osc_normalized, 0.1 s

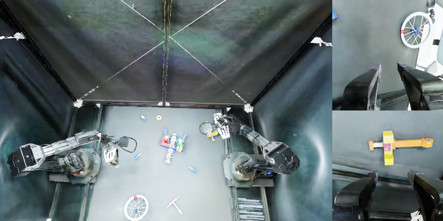R 224 -337 101, 7 3 -100, 96 28 8, 45. L -4 241 151, -48 -37 -79, -79 -21 58, 26. Camera -202 5 1269, 43 -2 -90, 2 -100 3

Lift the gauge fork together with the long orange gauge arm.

[0.003, -0.002, -0.011, -0.004, 0.001, -0.004, -0.55, 0.000, 0.000, 0.000, 0.000, 0.000, 0.000, 0.13]
